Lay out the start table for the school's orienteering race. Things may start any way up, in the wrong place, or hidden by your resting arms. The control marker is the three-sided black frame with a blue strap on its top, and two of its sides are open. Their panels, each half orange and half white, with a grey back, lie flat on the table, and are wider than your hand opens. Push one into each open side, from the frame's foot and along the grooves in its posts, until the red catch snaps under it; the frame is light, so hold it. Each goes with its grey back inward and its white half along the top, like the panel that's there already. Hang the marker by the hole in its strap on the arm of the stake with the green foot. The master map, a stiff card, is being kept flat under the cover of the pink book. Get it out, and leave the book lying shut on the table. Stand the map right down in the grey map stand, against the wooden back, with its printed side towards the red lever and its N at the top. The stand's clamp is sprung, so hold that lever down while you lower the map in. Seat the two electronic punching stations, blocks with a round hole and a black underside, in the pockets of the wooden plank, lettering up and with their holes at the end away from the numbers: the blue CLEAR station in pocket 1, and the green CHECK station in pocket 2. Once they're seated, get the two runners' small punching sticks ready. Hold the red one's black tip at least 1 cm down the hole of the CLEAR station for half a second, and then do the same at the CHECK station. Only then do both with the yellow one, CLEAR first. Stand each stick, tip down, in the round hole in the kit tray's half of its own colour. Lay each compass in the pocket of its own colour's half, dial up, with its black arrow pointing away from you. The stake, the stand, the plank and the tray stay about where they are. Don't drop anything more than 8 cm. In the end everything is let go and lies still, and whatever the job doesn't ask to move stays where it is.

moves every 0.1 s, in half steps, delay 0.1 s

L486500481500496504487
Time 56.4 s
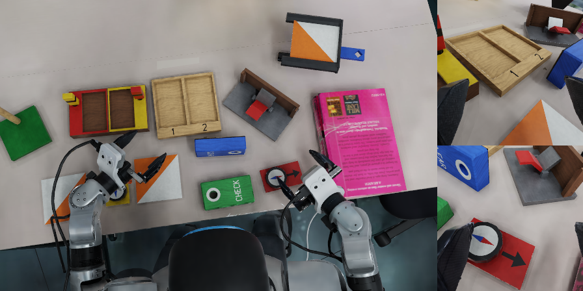C577 R534719284450546573578488561083e562698205 L460717296566523572576481437084e435708216

L471502463499490508487
L456498446501486512493
L451490444505484514500
L465486461505488510500
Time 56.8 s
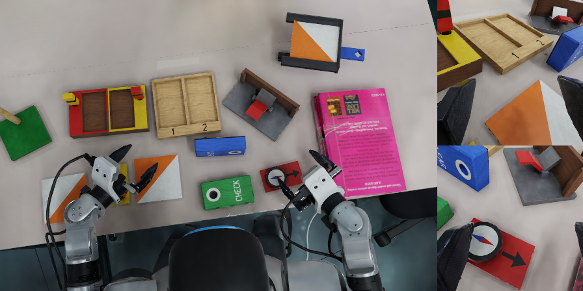C577 R534719284450546573578488561083e562698205 L453719286558529576582484444072e435705207

L465486461505488510500
L458490452505486512500
L458494450503486510500
L458492450505486512500
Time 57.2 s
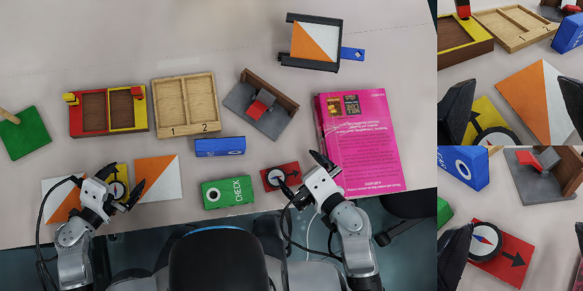C577 R534719284450546573578488561083e562698205 L447719278549531581587490451072e437702197

L456494450503486512500
L462496455503488512500
L467494463503490510500
L473496468501492510500
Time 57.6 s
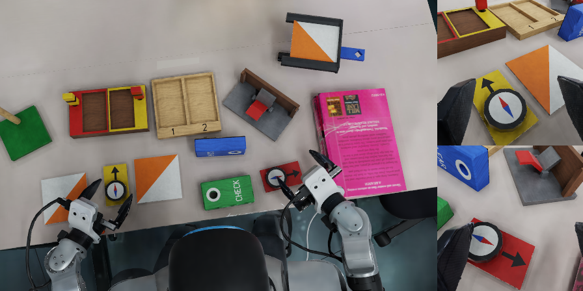C577 R534719284450546573578488561083e562698205 L441718271542533585590495457072e440699190

L475500470499492508500
L478500476499494506500
L482500480499496506500
L487508487498496504500
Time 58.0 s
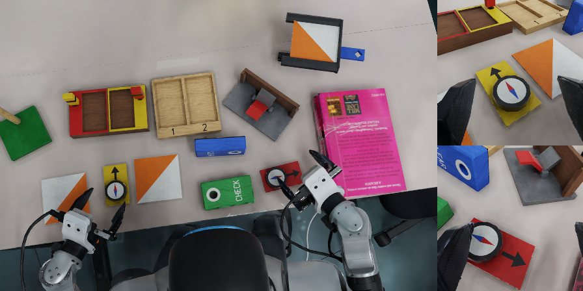C577 R534719284450546573578488561083e562698205 L438718268539533586591498460072e442698188

L491516493
L494520497498496502500
L496522500
L498520500498496502500
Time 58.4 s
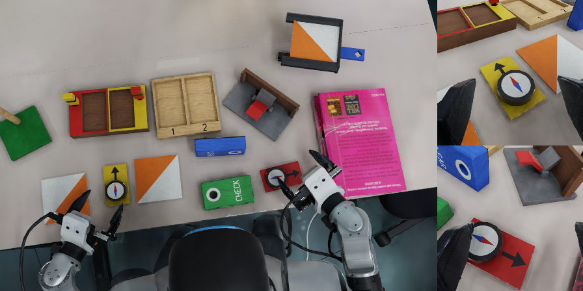C577 R534719284450546573578488561083e562698205 L437720268537533587592500461072e443698188

L498514498
L498510496
L498506496
L496504496
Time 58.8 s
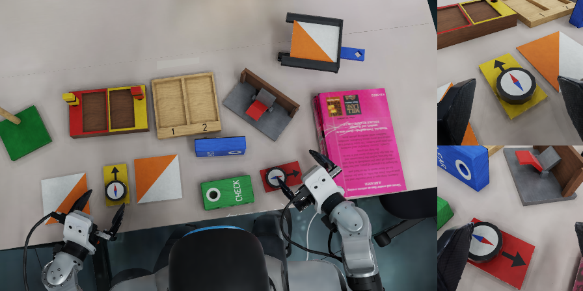C577 R534719284450546573578488561083e562698205 L437721268536534587592500461072e443699188

L496504496
L498504496
L498504496
L498504496
L498504496
L498504496
L498504496
L498504496
L498502496
hold
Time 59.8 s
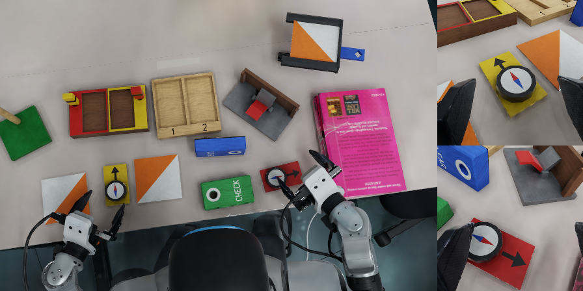C577 R534719284450546573578488561083e562698205 L437721268536534587592500462072e443699188

hold
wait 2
L501512512
L504524522
L506526523500500498500
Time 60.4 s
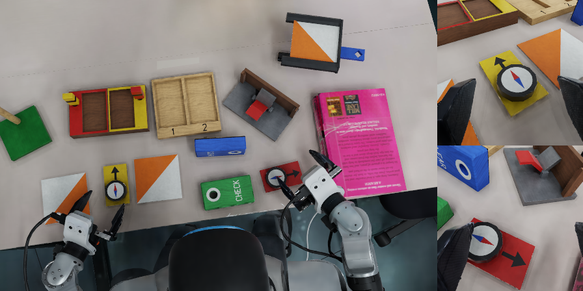C577 R534719284450546573578488561083e562698205 L437723269536534587592500462072e443699189

L507524517
L507520515
L509518515
L507516513
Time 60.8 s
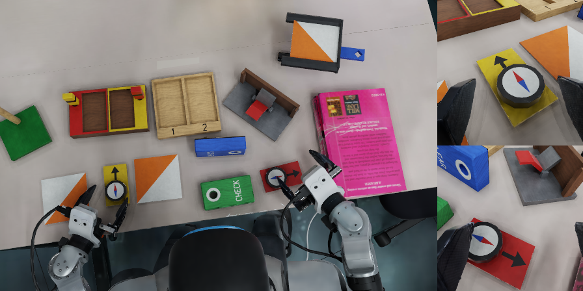C577 R534719284450546573578488561083e562698205 L438727272536534587593499462072e443702191

L507512509
L505512508
L507512511
L507512513
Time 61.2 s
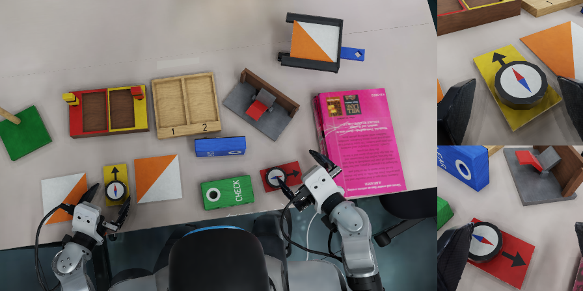C577 R534719284450546573578488561083e562698205 L439729273536534587593499462072e444703193

L507508511
L503504506
L504502504
L504500504
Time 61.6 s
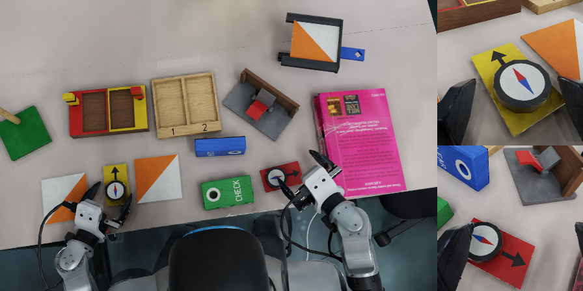C577 R534719284450546573578488561083e562698205 L439730274536535587593499463072e444704194

L504498504
L504498502
L504498502
L504498504
L504498504
L504498504
L504498504
L504498504
L504498504
L504498502
L504498502
L504498502
L504498502
L504498502
L504498502
L504498502
L502498504
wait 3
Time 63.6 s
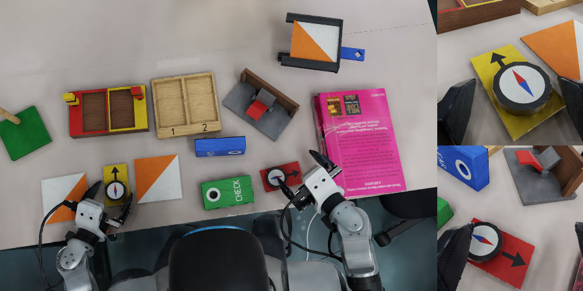C577 R534719284450546573578488561083e562698205 L439730274536534587593499462072e444704194

hold
L500500500500500500461
L500500500500498500461
L500500500500500500475
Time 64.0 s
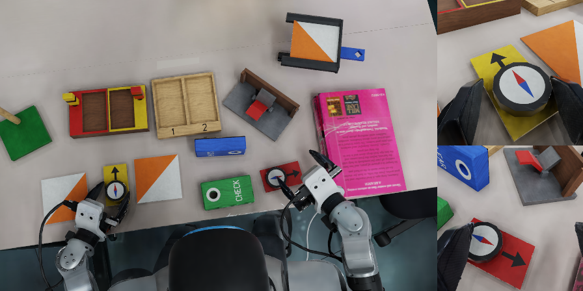C577 R534719284450546573578488561083e562698205 L439730274536534587593499462046e444704194

L500500500500500500487
L502500500500500500487
L500500498500500500487
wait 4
L500474500
L500450500
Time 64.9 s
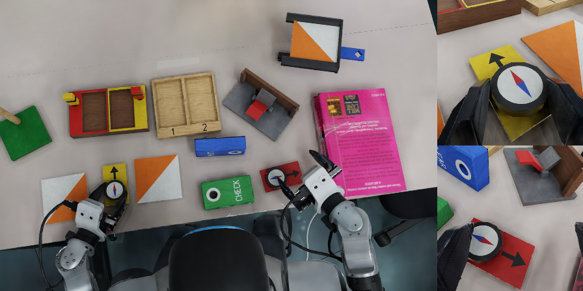C577 R534719284450546573578488561083e562698205 L440730274536534587593499462046e443704194

L500432524
L498428550
L498442568
L496454570498500498490
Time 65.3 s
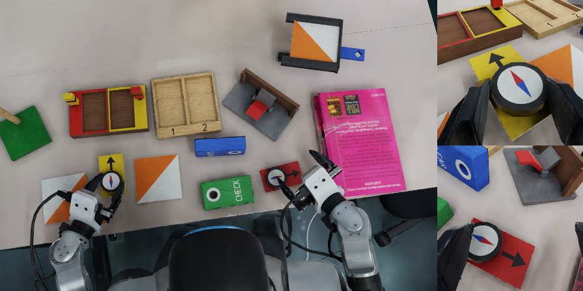C577 R534719284450546573578488561083e562698205 L440718281536533587592500461046e438703198

L497470562
L496474564
L498478568
L496478566496500500490
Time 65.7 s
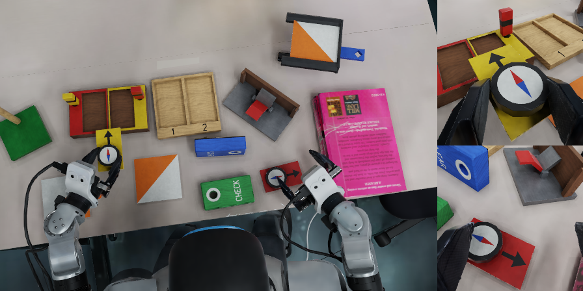C577 R534719284450546573578488561083e562698205 L440711294537533587592500461046e432704210

L498484568
L498488572496502500490
L500490566
L500502566
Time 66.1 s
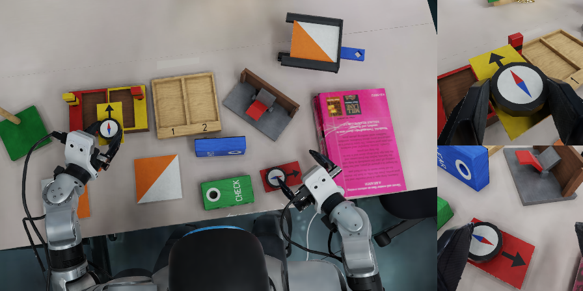C577 R534719284450546573578488561083e562698205 L441708306539533586591498459046e430703223

L502510564
L501510556
L503522534500500500490
L502528518
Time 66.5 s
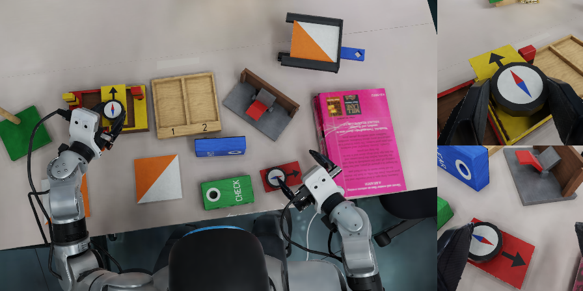C577 R534719284450546573578488561083e562698205 L442712315539535585591497459046e430702231

L505524514
L505514512
L501512510
L499508508
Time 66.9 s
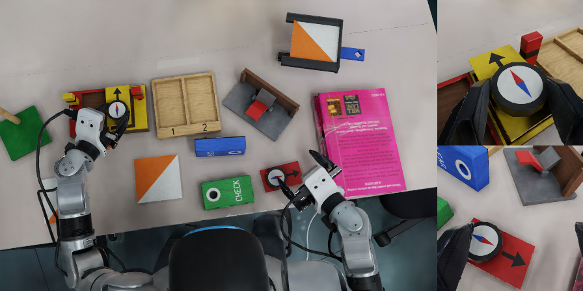C577 R534719284450546573578488561083e562698205 L442717316539535585591497460046e432704232

L499506506
L499506506
L499506506
L501504506
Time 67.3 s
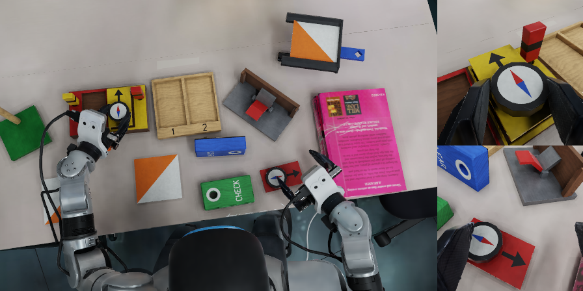C577 R534719284450546573578488561083e562698205 L442720316539535585591497460046e433705232

L501498506
L501494506
L499492506
L499490506
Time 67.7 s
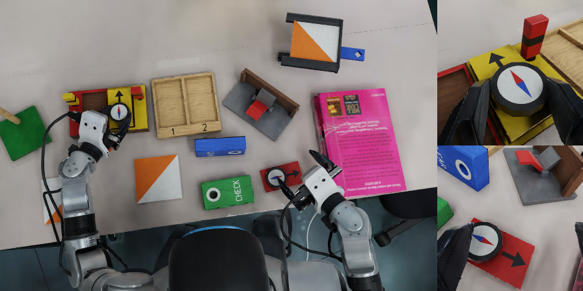C577 R534719284450546573578488561083e562698205 L442721316538535585592498460046e433705232

L501490506
L501488506
L501488506
L501488506
L501488506
L501488506
L502490504
L500492504
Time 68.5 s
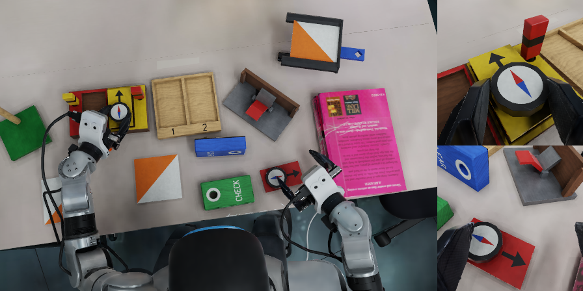C577 R534719284450546573578488561083e562698205 L442721316539535585591498460046e433705232

L500494502
L500494502
L500496502
L498496502
L498496502
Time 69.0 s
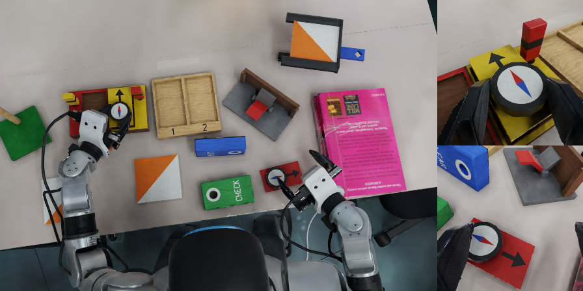C577 R534719284450546573578488561083e562698205 L442720317539535585591498459046e433705232

L498496502
L498496502
L498496502
L498496502
L498496502
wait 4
L500506500502502500490
L500510498
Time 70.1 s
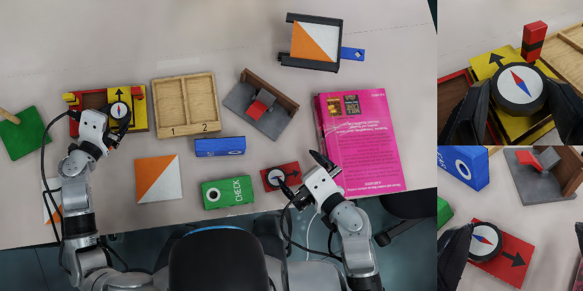C577 R534719284450546573578488561083e562698205 L442720317539534585591498459046e433705232

L500512500
L504516498504500500490
L504522498
L504520498
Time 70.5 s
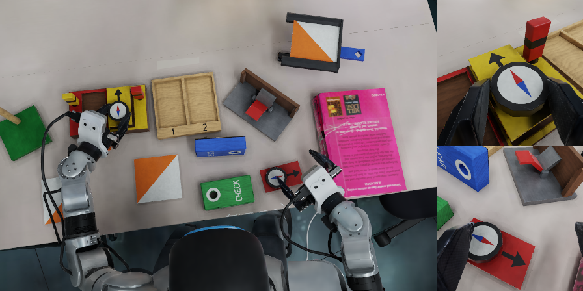C577 R534719284450546573578488561083e562698205 L442721317539532586591499459046e434705232

L504522498
L506522497
L506520497
L504518496
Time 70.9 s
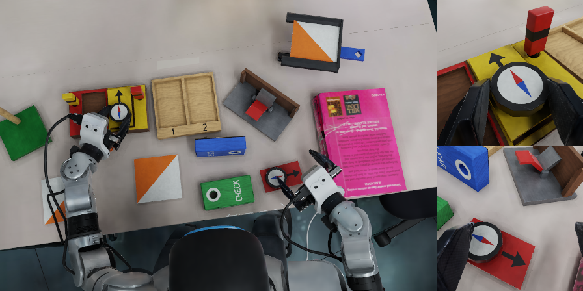C577 R534719284450546573578488561083e562698205 L442723317539531587591500459046e435706232

L504516496
L504512496
L504508498
L504508498
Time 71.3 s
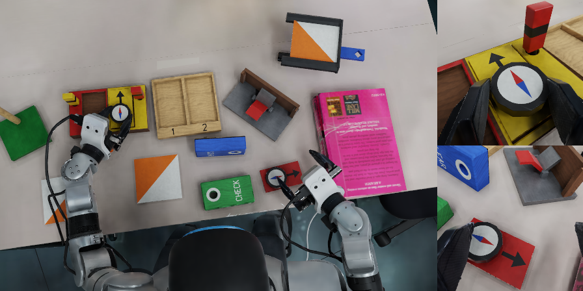C577 R534719284450546573578488561083e562698205 L442724317539531586591500459046e435706232

L504508498
L504508498
L504508498
L504508498
L504508496
L504508496
L504508498
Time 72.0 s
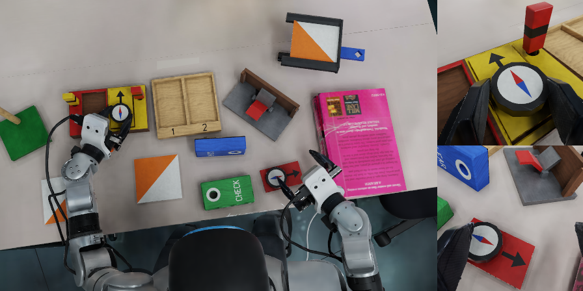C577 R534719284450546573578488561083e562698205 L442724317539531587591500459046e435706232

L504508496
L504508496
L500500500500500500490
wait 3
L500500500500500500525
L500500500500500500525
L500500500500500500518
hold
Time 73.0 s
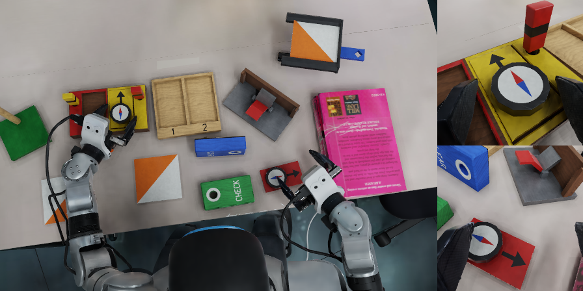C577 R534719284450546573578488561083e562698205 L442725317539531587591500459070e435706232

hold
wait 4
R515488507502500504500 L495480484
R531474515501500510500 L489460469
R539468517503500512500 L510446457498508498500
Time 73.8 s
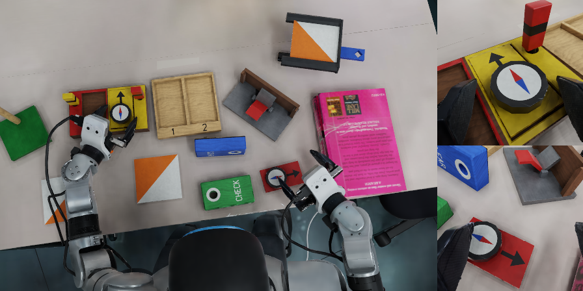C577 R536718285449545573578490561083e562698206 L441723314539533586591500459070e434706230

R537468517503500512500 L534440457496512496500
R525478512503500508500 L537458467497512494500
R513484507 L547470470494514495500
R506492503 L557476471492518495500
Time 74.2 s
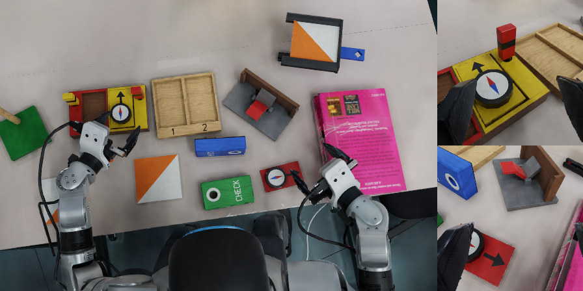C577 R540714287447541574579493561083e564698207 L447715308546533582588497452070e431705226

R502494502 L569478468492520495500
R502496502 L575484466490522495500
R502496502 L577488465490522497500
R502496502 L577492465490524499500
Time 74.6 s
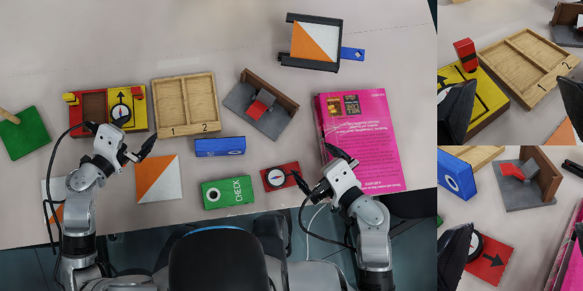C577 R541714287447541574579493561083e564698207 L461711303558536573580492441070e431704226

R502496502 L577492465492524499500
R502496502 L579494463492526499500
R502496502 L577496465492524501500
R502496502 L579498463492526501500
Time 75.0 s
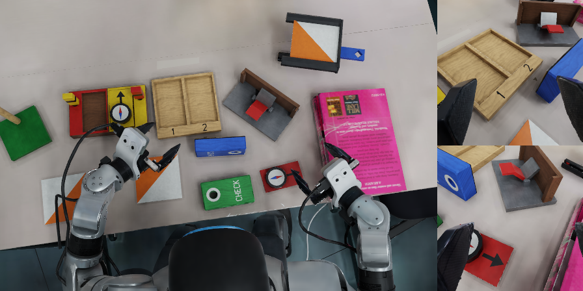C577 R541714287447541574579493561083e564698208 L473710298567538564572490431070e432705228

R502496502 L579502463492526503500
R502496502 L578504463492526503500
R502496500 L578508463494526505500
L578512463493526507500
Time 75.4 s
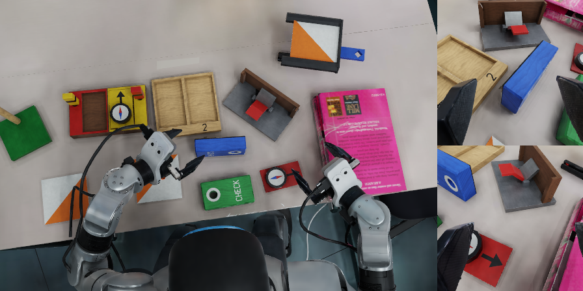C577 R541714287447541574579493561083e564698208 L486709292575542552561490421070e434705233

L578514463495526508500
L578516461495526510500
L578518461497526510500
L574518462497526512500
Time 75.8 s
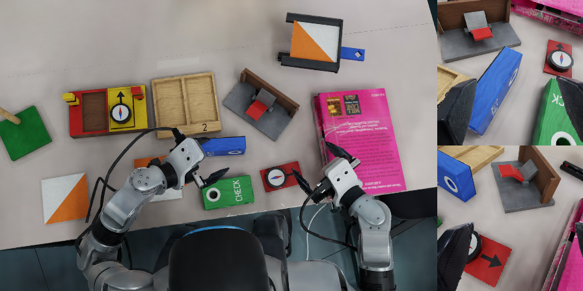C577 R541713287447541574579493561083e564698208 L500710286580546539548491413070e439706239

L571522464499526512500
L573524466501526514500
L563526471499520512500
L554524475501518510500
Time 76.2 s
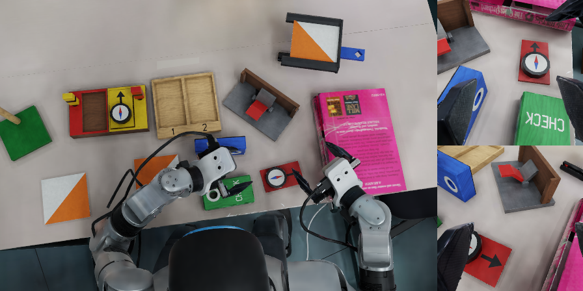C577 R541713287447541574579493561083e564698208 L513713280582551527534495406070e444706245

L544526478501514510500
Re506492501 L540522481501514508500
Re508492501 L535516487501512506500
L527516494502506504500
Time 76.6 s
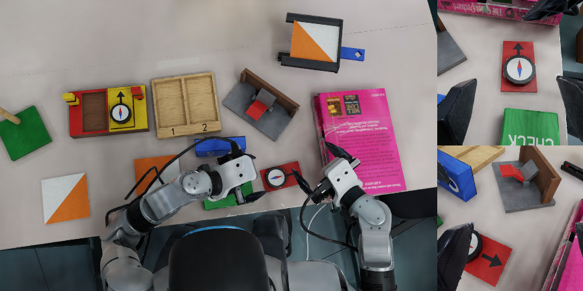C577 R541713287446541574579492561083e564697208 L519717277581555520526497403070e449706248

L520514498
R498504500 L516514501
R500504500 L514514501500502500500
L514514499
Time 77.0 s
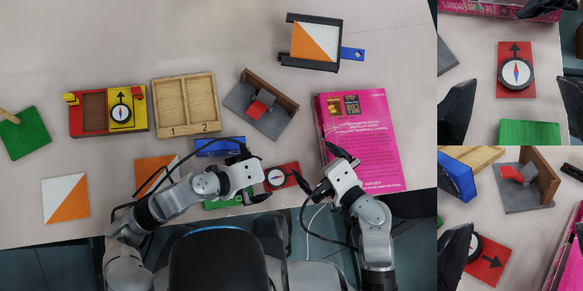C577 R541713287446540574579492561083e565697207 L522719277580556520525498403070e450706249

L514514499
L514508499
L510504499
L506502499
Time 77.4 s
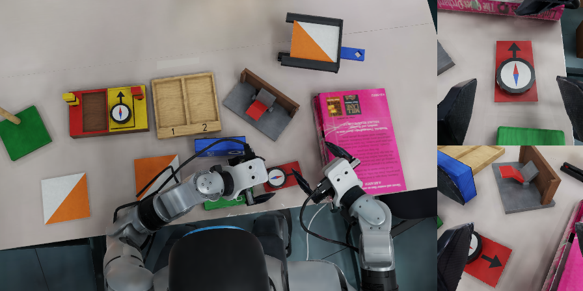C577 R541713287446540574579493561083e565697207 L524721277580557519524498403070e451706249

L504500498
hold
hold
hold
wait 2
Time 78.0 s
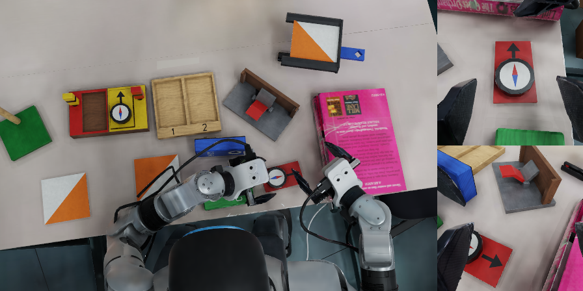C577 R541713287446541574579493561083e565697207 L524721277580556519524498403070e452706249

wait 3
L508516505
L515528507502500502500
L513526507
L514524505
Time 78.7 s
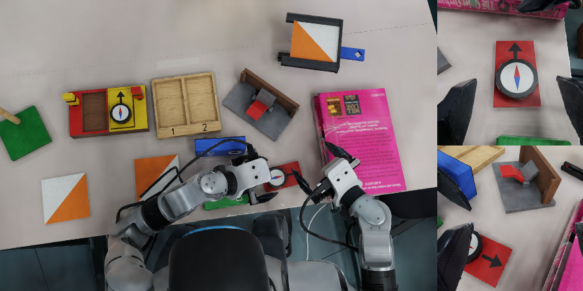C577 R541713287446541574579493561083e565697207 L526725277580557519524499403070e452707249

L512520505
L512520505
L510518503
L508512503
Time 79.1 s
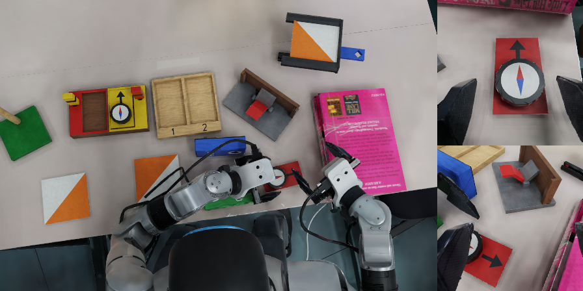C577 R541713287446541574579493561083e565697207 L528728278580557520525499403070e454707248

L508510501
L508512501
L510512501
L508510501
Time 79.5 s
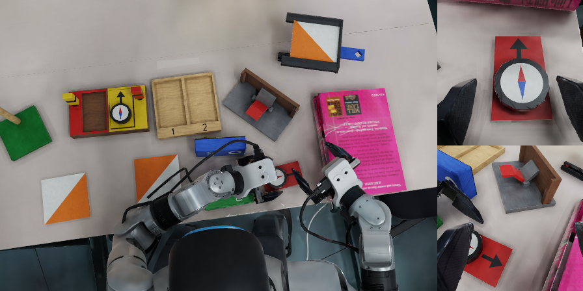C577 R541713287446541574579493561083e565697207 L529729279580556521525500403070e455707248

L502510498
L498512496
L496512496
L496512496
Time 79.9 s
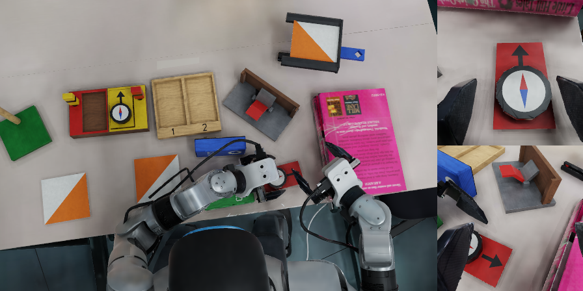C577 R541713287446541574579493561083e565697207 L530729280581555521525501403070e455707248

L496512496496500504500
L494512495496498504500
L494512495496498504500
L494512495496500504500
L495512494495500506500
L494512495495500506500
